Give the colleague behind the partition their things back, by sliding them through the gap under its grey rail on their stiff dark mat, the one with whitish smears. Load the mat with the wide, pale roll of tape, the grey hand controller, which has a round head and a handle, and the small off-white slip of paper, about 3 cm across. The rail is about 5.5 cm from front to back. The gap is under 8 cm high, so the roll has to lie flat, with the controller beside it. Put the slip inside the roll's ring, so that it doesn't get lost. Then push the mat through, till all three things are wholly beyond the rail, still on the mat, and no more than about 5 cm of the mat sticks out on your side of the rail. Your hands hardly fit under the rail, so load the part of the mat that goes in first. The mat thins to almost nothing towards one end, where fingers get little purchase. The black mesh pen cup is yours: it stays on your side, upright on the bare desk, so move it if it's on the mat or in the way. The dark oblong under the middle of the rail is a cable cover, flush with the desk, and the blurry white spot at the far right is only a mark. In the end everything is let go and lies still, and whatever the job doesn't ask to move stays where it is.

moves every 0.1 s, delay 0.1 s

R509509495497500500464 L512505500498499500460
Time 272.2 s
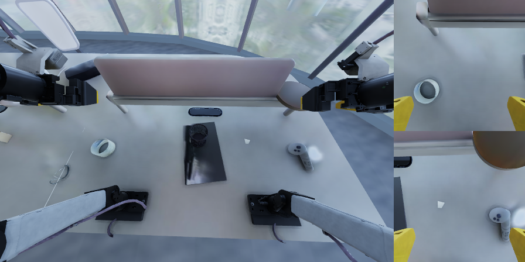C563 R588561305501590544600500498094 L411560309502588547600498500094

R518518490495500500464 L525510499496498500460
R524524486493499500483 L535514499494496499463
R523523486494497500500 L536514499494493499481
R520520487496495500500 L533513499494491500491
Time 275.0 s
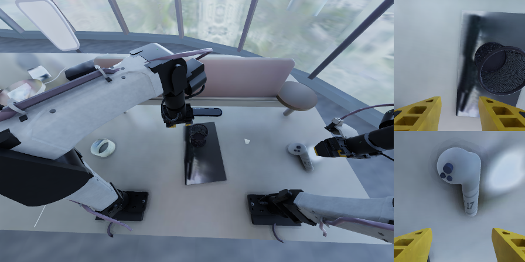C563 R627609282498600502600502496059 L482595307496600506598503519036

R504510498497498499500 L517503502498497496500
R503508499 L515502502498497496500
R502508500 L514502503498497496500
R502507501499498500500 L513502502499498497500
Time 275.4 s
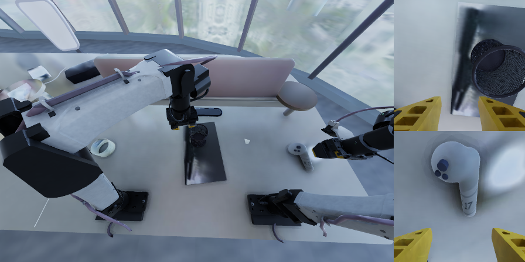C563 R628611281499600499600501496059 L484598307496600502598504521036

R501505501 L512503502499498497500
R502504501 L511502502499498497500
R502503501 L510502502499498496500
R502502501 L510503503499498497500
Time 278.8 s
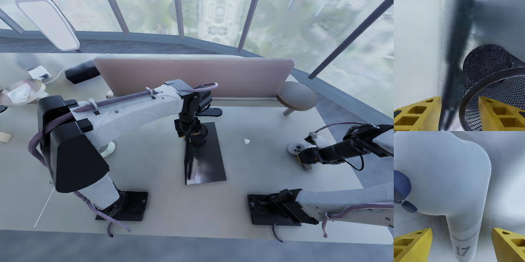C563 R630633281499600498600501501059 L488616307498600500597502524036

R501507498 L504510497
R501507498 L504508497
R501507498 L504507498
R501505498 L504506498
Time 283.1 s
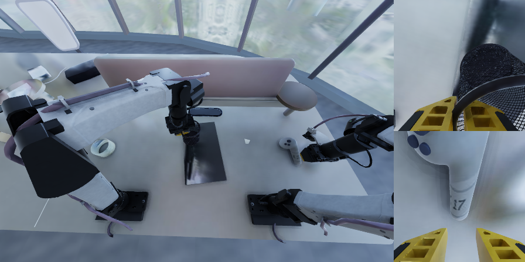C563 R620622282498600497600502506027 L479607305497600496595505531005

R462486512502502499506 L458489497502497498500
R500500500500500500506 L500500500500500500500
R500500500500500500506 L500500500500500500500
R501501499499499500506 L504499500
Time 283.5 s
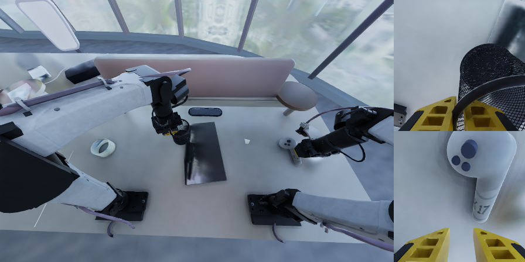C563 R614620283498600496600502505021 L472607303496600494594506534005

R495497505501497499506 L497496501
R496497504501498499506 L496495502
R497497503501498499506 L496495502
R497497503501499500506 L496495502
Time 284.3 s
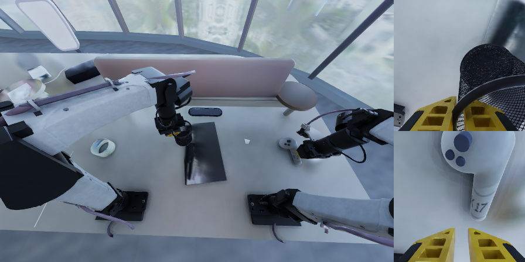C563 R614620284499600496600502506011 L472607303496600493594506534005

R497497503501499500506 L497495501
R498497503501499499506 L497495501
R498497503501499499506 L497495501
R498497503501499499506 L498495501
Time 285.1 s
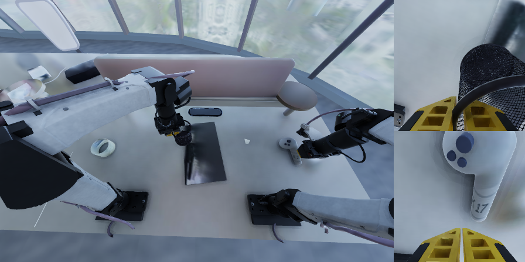C563 R613620284499600496600502507000 L471607303496600493594506534005

R498497502 L499496500
R498498502 L499496500
R506500507502503499540 L486495499
R514502512502506499540 L474494498502498499500
R519507515503509499538 L463493500503498499500
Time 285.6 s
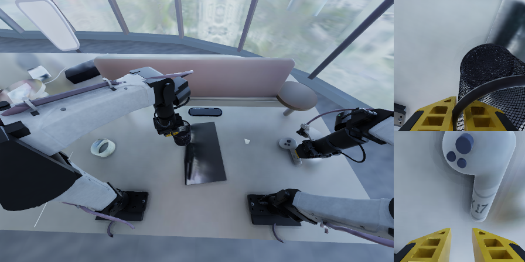C563 R614621285499600496600502507038 L467607303496600493593507537005

R521510517503512499519 L460493501503499499500
R516506512503510499509 L471495501
R511508510503507499500 L471496505502502500500
R509512509503504499500 L468497508502502500500
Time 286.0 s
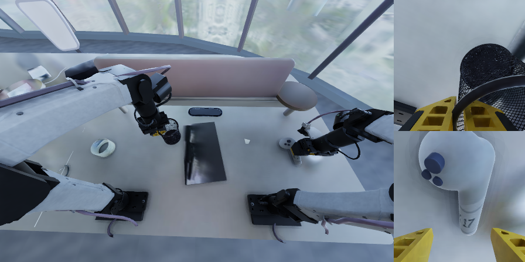C563 R618624288499600497600501499057 L457605303498600494591505541005

R506517506502503500500 L464496514502500500500
R501520501500503502500 L466495518503500500500
R498521497499503502500 L474496524503501500500
R497520497499503502500 L480495529503502500500
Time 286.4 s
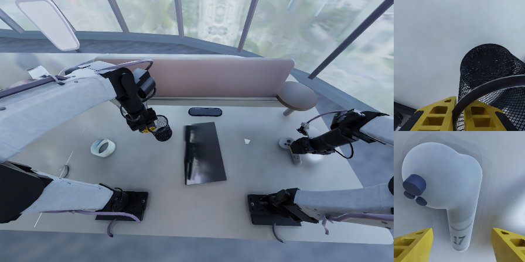C563 R621629290502600500600498498057 L444604307499600495589504546005

R497518497499502502500 L486496535504502500500
R497516497499502502500 L489500537503502500500
R498514497499502502500 L491507533501501500500
R497513497499502502500 L493510531
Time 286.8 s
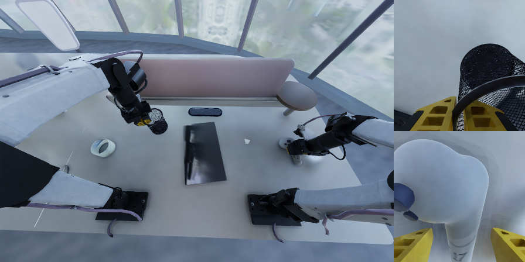C563 R621633290501600500600499498057 L440604316500600497588502548005

R498510497499502502500 L496515526502501500500
R497507497499503502500 L498518522
R498505498 L499519515502500500500
R498504498 L499522507
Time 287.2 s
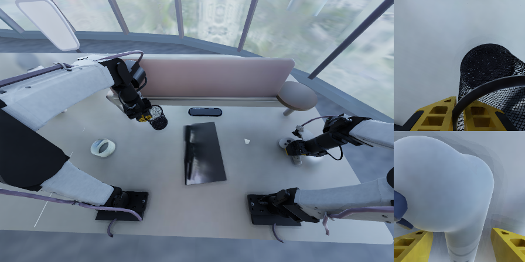C563 R621635290501600499600499498057 L439608323500600500587499549005

R498504498 L499520501
R498504498 L499521498496501501500
R498504498 L499520500497501501500
R498504498 L499519499497501501500
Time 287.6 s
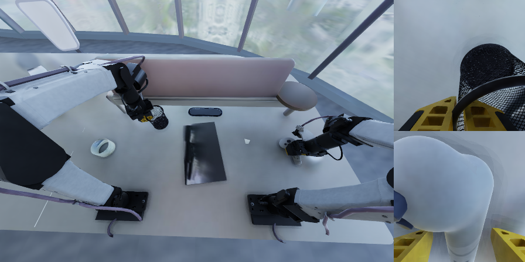C563 R621635290501600499600499498057 L439611324501600502587498549005

R498504498 L499519499496501501500
R499503499 L499519499497501501500
L499518499497501501500
L499518498496501501500
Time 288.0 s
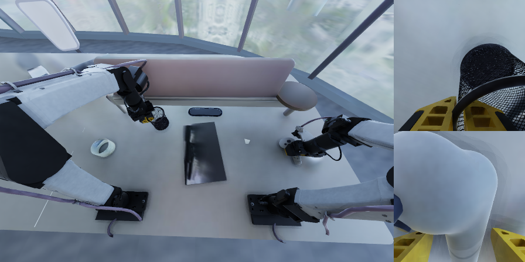C563 R620636290500600499600500496057 L439614324501600502587498549005

L499518499497501501500
L499516499497501501500
L499513498497501501500
L499511499497501501500
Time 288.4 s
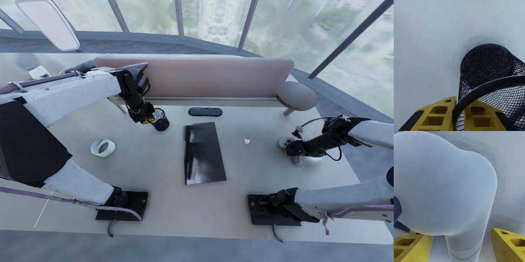C563 R620636290500600499600500496057 L439616324501600502587498549005

L499511499497501501500
L499511499497501501500
L499511499497501501500
L499511499497501501500
L499509499
L499505499
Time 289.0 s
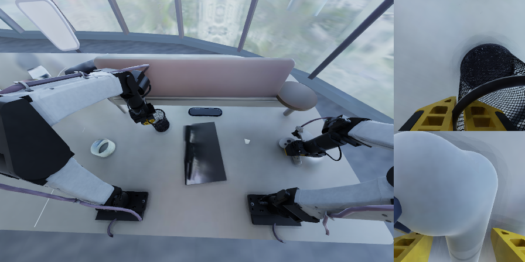C563 R620636290500600499600500496057 L438618324500600499587500549005

hold
hold
hold
R500501499500499500494 L500502501500500500504
R500503498500499500494 L500505501
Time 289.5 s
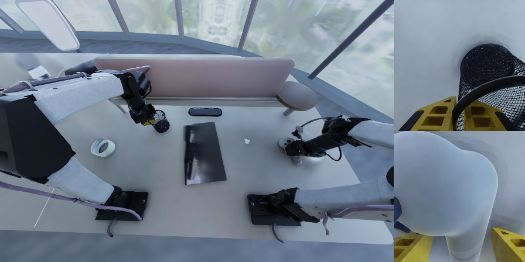C563 R620636290500600499600500496056 L438619324500600499587500549005

R500503498500500500487 L499504500
R500501499500500500487 L499503499
R500500500500499500487
R500500500500499500487
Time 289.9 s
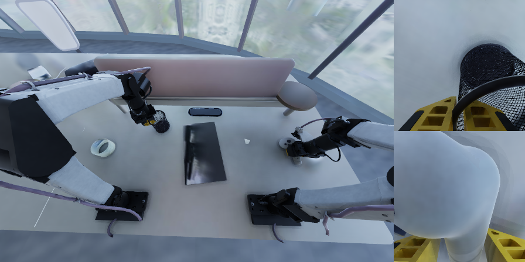C563 R620637289500600499600500495039 L438620324500600499587500549005

R500500500500499500487
R500500500500499500487
R500500500500499500494
R500486500500499500494 L500500500500500500527
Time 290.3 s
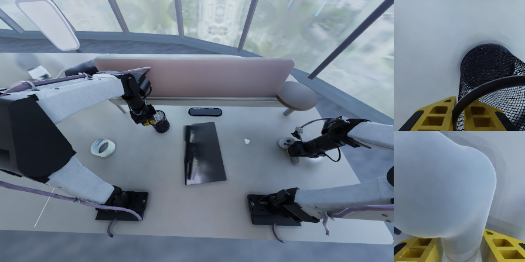C563 R620637289500600499600500495032 L438620324500600499587500549005

R500472500500499500494 L500500500500500500527
R490463504501498499504 L500500500500500500515
R486456515505497496500
R482453521508497494500
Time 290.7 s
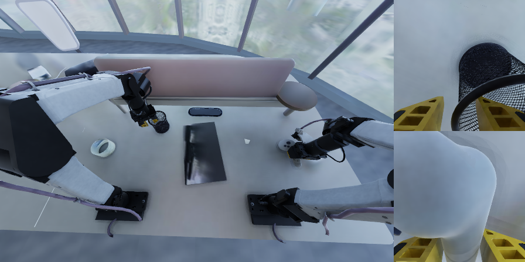C563 R617633286495600493600505496032 L438620324500600499587500549031

R473462522507497494500 L500492499
R467471521506499495500 L500484499
R463477519505500496500 L500476501
R473482513504502497500 L501475505
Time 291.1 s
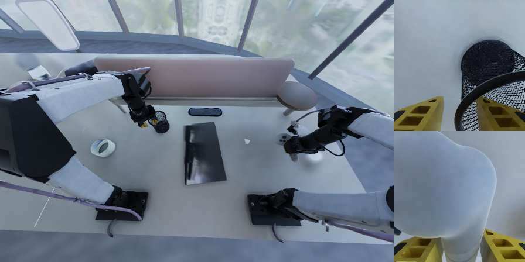C563 R606625290498600496600502502032 L438619322500600496587502549031

R471485511504503498500 L499465509505500499500
R466487510503502498500 L495457505505500499500
R458488510503501498500 L493450505506500499500
R468490506503502499500 L495456507507500499500
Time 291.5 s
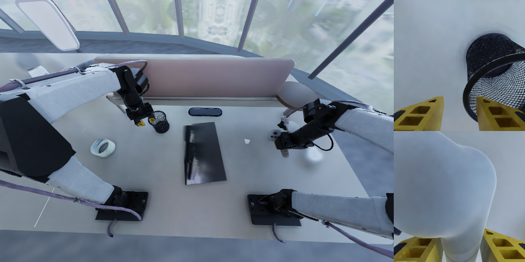C563 R596623294500600498600500504032 L436613321499600493587504549031

R469490506503503499500 L487463502509500499500
R465491507503503499500 L476469495508501499500
R457490509503501499500 L467471488506501499500
R456490509503502499500 L464478481504501500500
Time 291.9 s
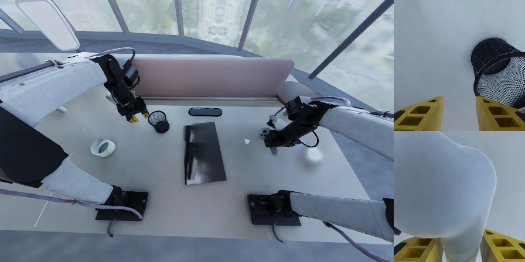C563 R584622296500600498600500506032 L431605322500600497586501550031

R457490510503503499500 L466486479502502500500
R460490511503503499500 L469490480502503500500
R460490514503503499500 L468492481502503500500
R458489516503503499500 L467492480503504500500
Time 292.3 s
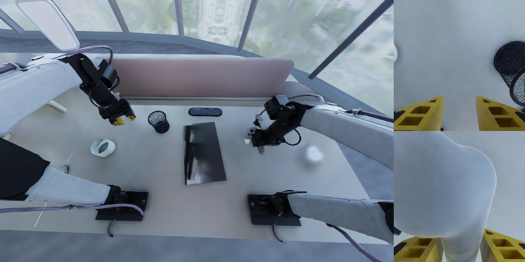C563 R569623298500600497600500508032 L417604315501600497586501552031

R463489516504503499500 L471492482503504500500
R462489516504502499500 L472493483503504500500
R460489516504502499500 L471494485504504500500
R464490515504502500500 L475494487504503500500
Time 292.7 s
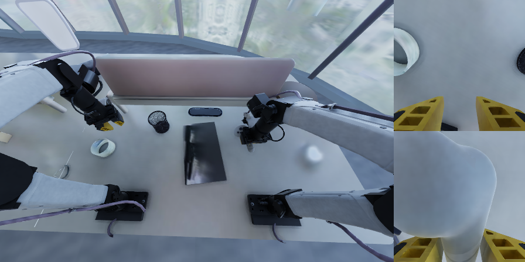C563 R556622301501600497600499509032 L406604309501600496586501552031

R463490514504502500500 L474493486504504500500
R461489514503502500500 L472494486504504500500
R467489513503501500500 L479494489504503500500
R465490513504501500500 L478494488504504501500
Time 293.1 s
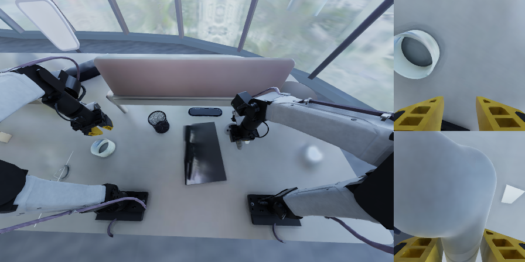C563 R546622303501600497600499509032 L397605305502600496585500552031

R462490513504501500500 L475494487504504501500
R456491514504500500500 L470495485504503501500
R456492514504500500500 L470496485503503501500
R459494513504501500500 L473498486503504501500
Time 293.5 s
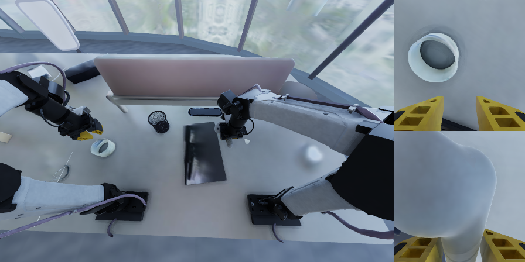C563 R534623305501600497599499511032 L387606300502600497585500552031

R461495512504501500500 L475500487503504500500
R464497511503500500500 L477502488502504500500
R466499511503500500500 L479504489502504500500
R470502510504500500500 L481507491501504500500
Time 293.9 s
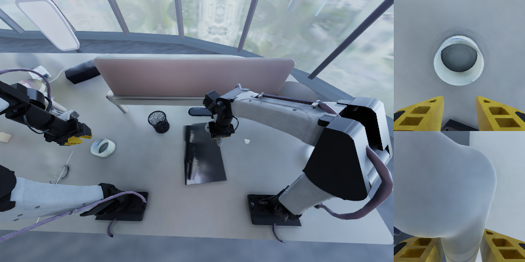C563 R523625308501600497599499511032 L377607296501600499585499552031

R473504509504499500500 L483509491500503499500
R480506507504499500500 L486511493500503499500
R483508509504499501500 L489512494
R488502508504499501500 L494508496
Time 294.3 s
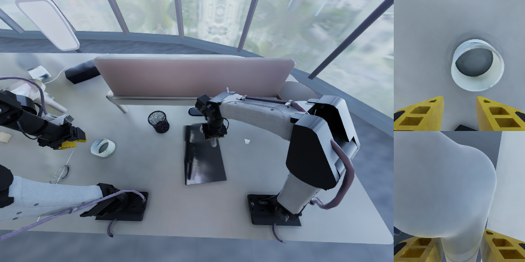C563 R518630308502600496599498512032 L371610293501600500586499551031

R491502506504499500500 L497508497
R491502505504499501500 L497508498
R492503504504499500500 L498508498
R495505500 L499507499
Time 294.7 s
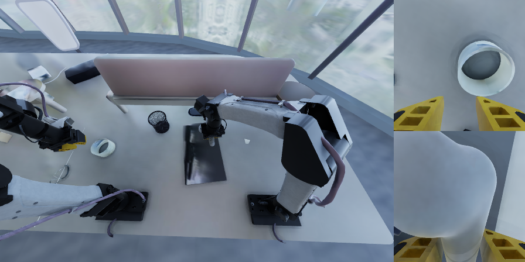C563 R516632310501600498599499512032 L369613291501600500587499550031

R497507498 L500507500
R497507498 L500507500
R497506499 L501507500
R497506499 L501508500
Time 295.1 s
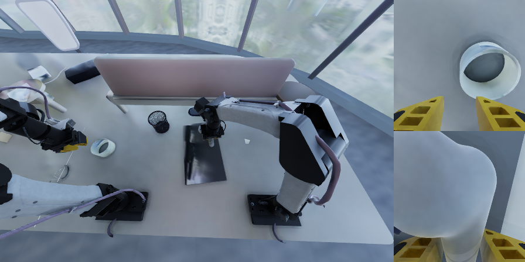C563 R516635310501600499599500512032 L368615291501600500587499549031

R497504499 L502505500
R498502499 L502503500
R498502499
R498502499
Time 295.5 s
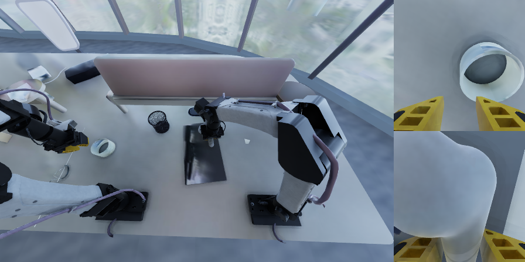C563 R516635310501600499599500512032 L368617291501600500587499549031

R498502499
R497502499
R498502499
R498502499
R498502499
R498501499
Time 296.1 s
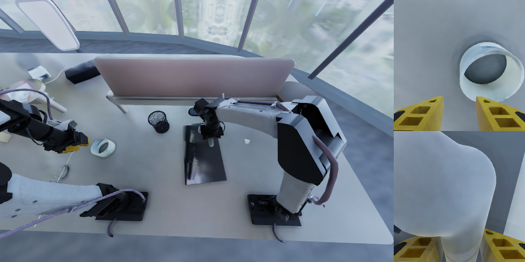C563 R515636310501600500599499513032 L369617291501600500587499549031

R498501499
R498501499
R498501499
R498501499500500500522 L502508499
R498501499500500500522 L503516497
R500501499500500499513 L503521496
L503521497
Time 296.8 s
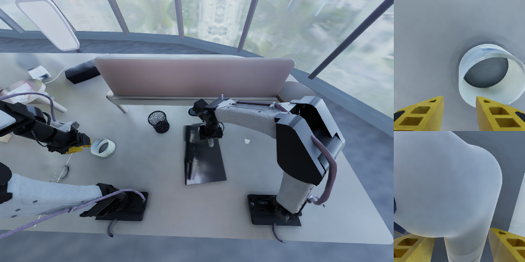C563 R515636310501600501599499513053 L369621291501600500587499549031

R501486499 L502519498
R501472499 L502518498
R500460501500496500500 L501516499
R495449509504493503500 L501515499
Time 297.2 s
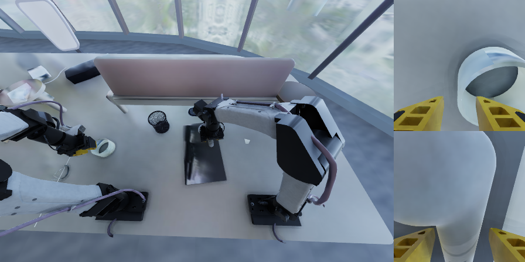C563 R516635308505600496599496513053 L369627291501600500587499549031

R498448511505485505500 L501512499
R503450510505478506500 L501510499
R514455509505473506500 L500508500
R523459508505471505500 L500508500
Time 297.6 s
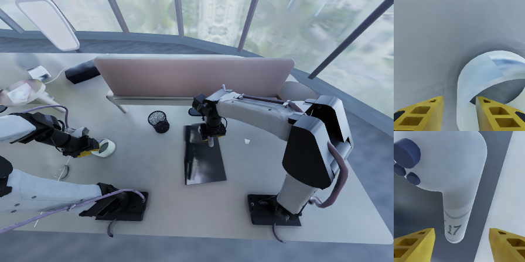C563 R517626308505600496596496526053 L369632290501600500587499549031

R536465506504471504500 L501505500
R544472501502471503500 L501502499
R535479500501477502500
R534483500502479502500
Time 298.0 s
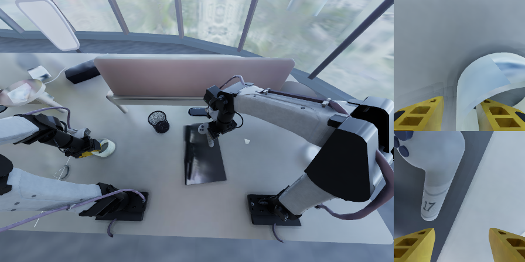C563 R527619309503600499587498549053 L370633290502600500587499549031

R537485498502479502500
R544485498501479502500
R543484501503479503500
R539487501503479503500
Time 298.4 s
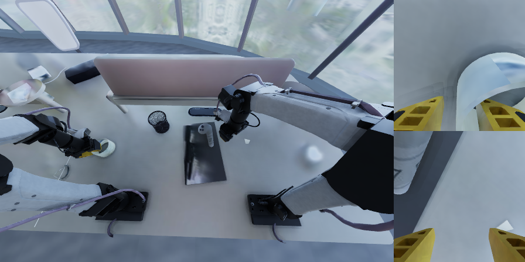C563 R539619308504600497578499563053 L370633290502600500587499549031

R536489500503479502500
R534491500503478502500
R533493500503478502500
R530494500503478502500
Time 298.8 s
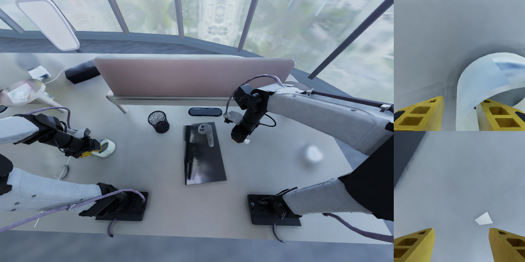C563 R551619307503600497566501575053 L370633290502600500587499549031

R527495500503478502500
R524497500503477502500
R521498500503478502500
R515496501503483501500
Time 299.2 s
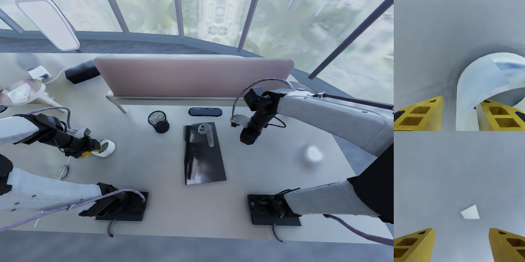C563 R559622307502600497551501586053 L370633290502600500587499549031

R511496501503484501500
R509497502503485501500
R510497501502487501500
R508497501502488501500
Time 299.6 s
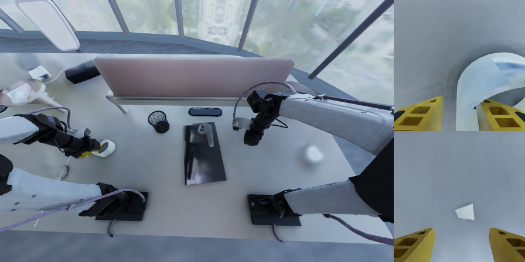C563 R562625307502600497537502593053 L370633290502600500587499549031

R507499501502489501500
R506499500502490501500
R506500500501492501500
R505501500501494501500
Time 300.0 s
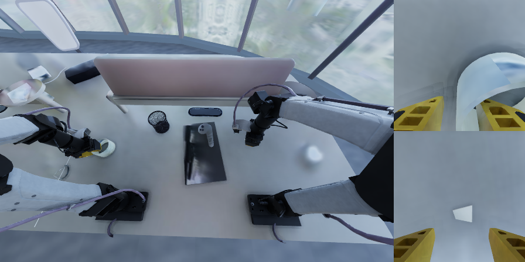C563 R563626307502600498529501596053 L370633290502600500587499549031

R505499501501496501500
R504497500501497501500
R504496500
R504496500
